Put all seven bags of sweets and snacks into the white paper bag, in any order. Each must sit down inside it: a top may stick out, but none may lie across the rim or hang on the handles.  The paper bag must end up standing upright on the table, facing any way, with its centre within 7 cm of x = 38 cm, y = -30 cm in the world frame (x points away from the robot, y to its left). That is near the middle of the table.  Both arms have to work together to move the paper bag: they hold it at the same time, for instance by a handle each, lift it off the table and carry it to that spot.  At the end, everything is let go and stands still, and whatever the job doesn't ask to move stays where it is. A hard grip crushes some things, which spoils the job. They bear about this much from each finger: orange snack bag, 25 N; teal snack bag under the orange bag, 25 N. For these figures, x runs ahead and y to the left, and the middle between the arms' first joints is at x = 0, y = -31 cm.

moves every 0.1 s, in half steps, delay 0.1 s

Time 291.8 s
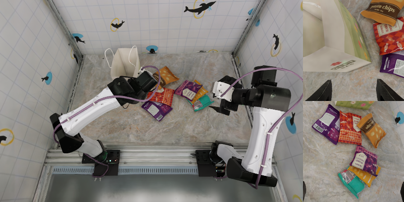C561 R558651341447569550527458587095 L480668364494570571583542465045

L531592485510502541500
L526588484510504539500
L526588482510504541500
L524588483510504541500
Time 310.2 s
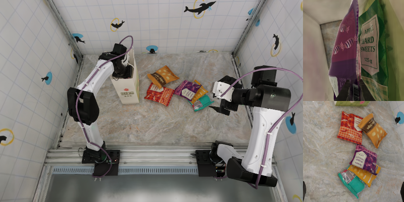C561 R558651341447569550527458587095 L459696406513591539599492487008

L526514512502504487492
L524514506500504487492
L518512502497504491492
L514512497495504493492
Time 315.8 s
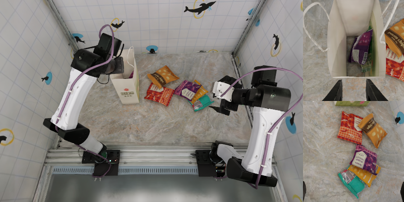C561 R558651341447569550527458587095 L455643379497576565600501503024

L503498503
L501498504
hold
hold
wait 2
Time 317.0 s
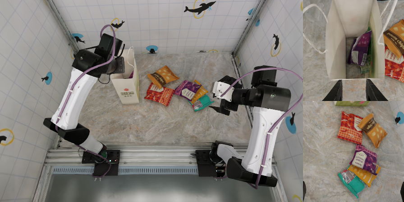C561 R558651341447569550527458587095 L457646380498576565600504499024

L567526514516542528506
L564518517520542527506
L562514518523542528500
L562512518525542527505
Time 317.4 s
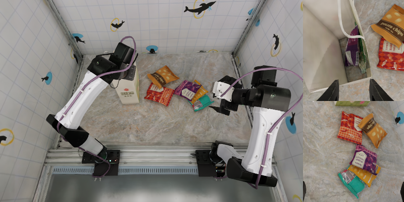C561 R558651341447569550527458587095 L468654381502574568595519476032

L564516517527544527500
L563520516527544527500
L563518516528544526500
L565518515528544524505
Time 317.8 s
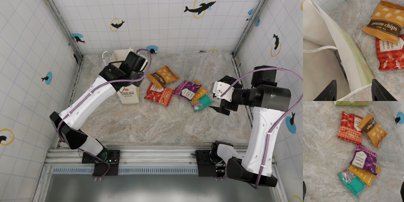C561 R558651341447569550527458587095 L478663382507569572583536457036

L564520513530544523505
L564522511530544523506
L560524508532544523500
L560524506533544520505
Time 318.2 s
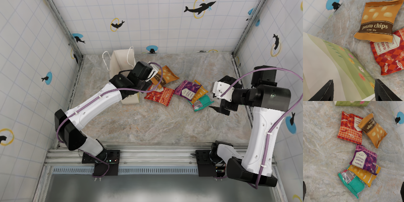C561 R558651341447569550527458587095 L486673383514565575565551443043

L557526505535544519500
L554528504536544517500
L554530504536544517500
L553532500537546514500
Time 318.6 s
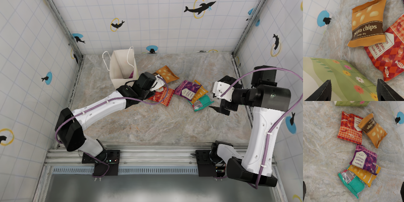C561 R558651341447569550527458587095 L492685382522560577543565438046

L554534497536548512500
L555538493536548512500
L556540490536550511500
L552518496529538504500
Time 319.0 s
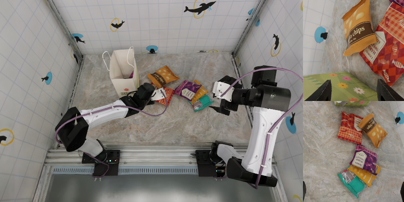C561 R558651341447569550527458587095 L495696380531552579522578441046

L549528495527538505500
L550542491528540507500
L541540490522534507500
L539550484522536509500
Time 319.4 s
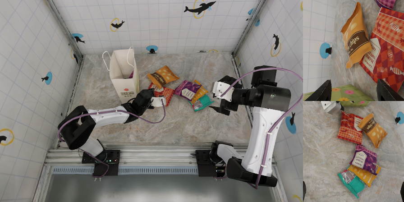C561 R558651341447569550527458587095 L498705378540547579506584447046

L543546483526540508500
L539536484523534505500
L536542483522534507500
L539528484524534502500
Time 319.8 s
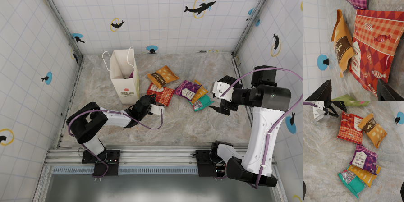C561 R558651341447569550527458587095 L499714376547544577493589454046

L536534481522534503500
L530524483517528500500
L529514485516524498500
L528508488516522496500
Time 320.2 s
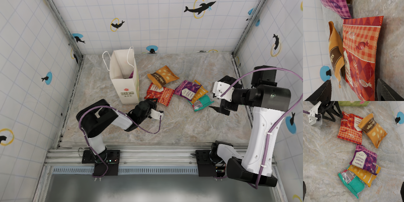C561 R558651341447569550527458587095 L501720374554540574484591463046

L523516487513522500500
L521520486509520501500
L519516489509518501500
L517516488508516499500
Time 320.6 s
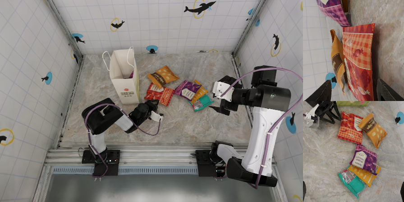C561 R558651341447569550527458587095 L503723373559537572480593469046

L515520488506516500500
L514522486504516501500
L513516489504514501500
L514510491502510499500
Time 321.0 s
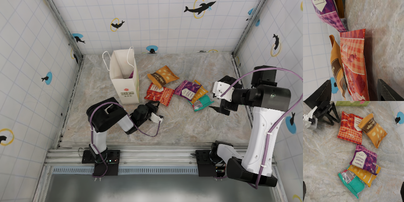C561 R558651341447569550527458587095 L504725372562536570477593473046

L512508491501508497500
L511508494499508498500
L509510495497506499500
L508512493497506499500
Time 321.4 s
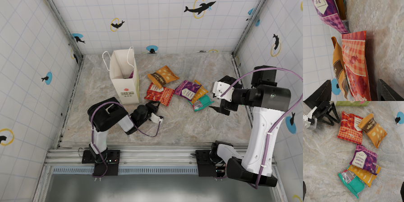C561 R558651341447569550527458587095 L504725372563534570477594475046

L508510493
L505506496
hold
hold
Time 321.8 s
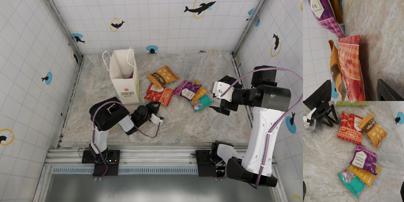C561 R558651341447569550527458587095 L505726371564535568477594474046

hold
hold
hold
L508510510
L518520519
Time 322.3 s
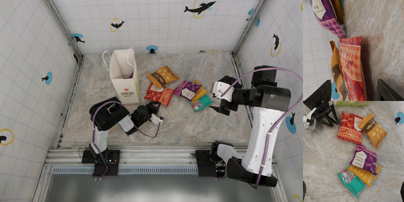C561 R558651341447569550527458587095 L505726371564535568477594474046

L527522527
L533508533
L534506535
L529506534
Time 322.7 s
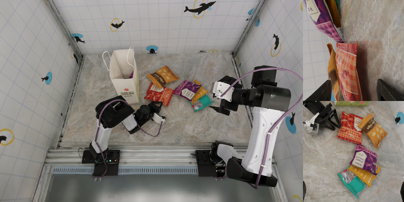C561 R558651341447569550527458587095 L509729374565533568478594475046

L527508535
L516510526
L511512524496498506500
L507514521496498506500
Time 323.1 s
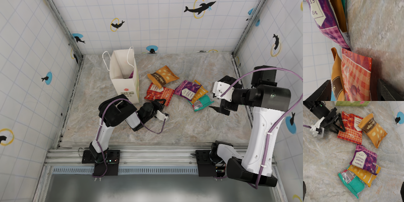C561 R558651341447569550527458587095 L513728378566532568479595476046

L511512524496498506500
L511512524496498506500
L511510524496498506500
L508512523496498506500
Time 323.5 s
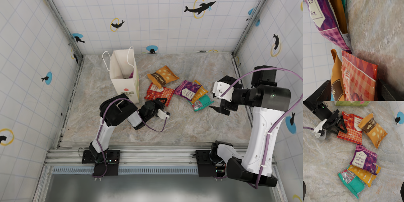C561 R558651341447569550527458587095 L516728380566532568479595476046

L507512519496498506500
L502512516496498506500
L500512513496498506500
L498510511496498506500
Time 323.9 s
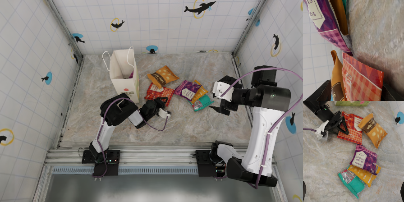C561 R558651341447569550527458587095 L517729381566532568479595476046

L500510511498498505500
L500508511
L500508511
L497508510
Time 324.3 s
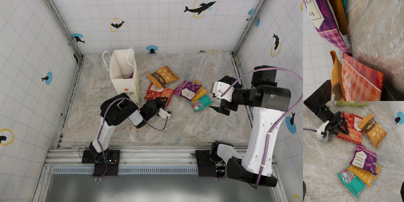C561 R558651341447569550527458587095 L517729382565533568478594475046

L496508506
L497508503
L496508501
L496508501
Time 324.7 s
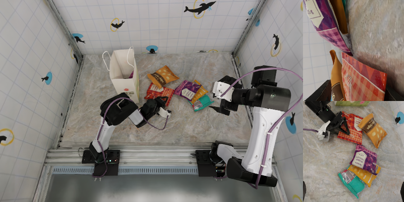C561 R558651341447569550527458587095 L517729382565533568478594475046

L496508499
L496508499
L496508499
L496506499
L496506499
L496506499
L496506499
L497506499499500503491
L497506499499500503491
L498504501498500501482
L500498500500500500482
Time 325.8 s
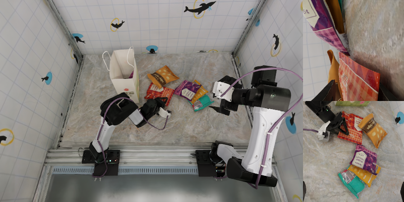C561 R558651341447569550527458587095 L516731382564536568476593473031

L503492501501500497482
L503492501501500497485
L504492501501500497487
L506492498501502497489
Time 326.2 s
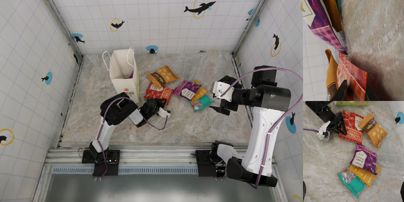C561 R558651341447569550527458587095 L516731383564536568476593474012

L505494496501502497491
L505494496501502497491
L505494496501502497495
L505494496501502497495
L500486477501502497495
L495478457
L488472443
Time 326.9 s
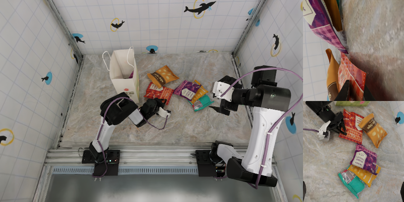C561 R558651341447569550527458587095 L515731382564535568476594474009

L488464430
L494444447
L497424467502498493492
L498404484504496492492
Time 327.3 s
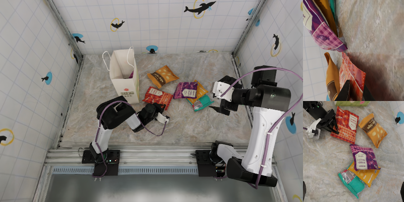C561 R558651341447569550527458587095 L514729372564540565471592472008

L498388490507494489492
L500408494509494488493
L499438498507494491493
L498466501506496494493
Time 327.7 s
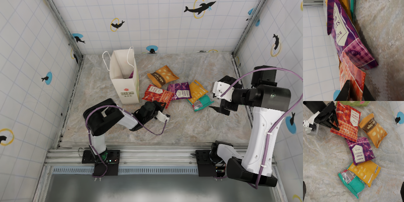C561 R558651341447569550527458587095 L514719370565539566473592472008

L499468503506496494493
L501460504509496490493
L501458504509496488493
L503458503509496488493
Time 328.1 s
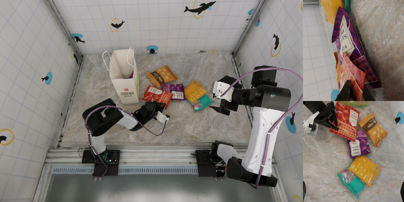C561 R558651341447569550527458587095 L513720370563541566472591471008

L506460504509498488493
L506468504507498491493
L504478505506500494493
L503488503
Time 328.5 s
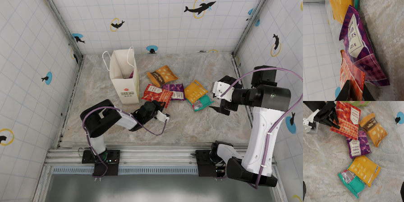C561 R558651341447569550527458587095 L513716371564537568475593473008

L503492501
hold
hold
hold
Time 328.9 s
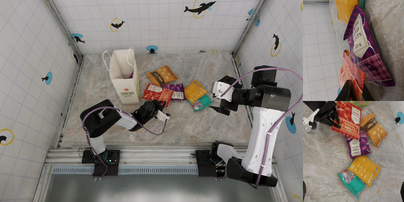C561 R558651341447569550527458587095 L513715371564535568477594474008

hold
L505454492497492491493
L513406483493484481493
L513366476491476474493
L512354481487472471493
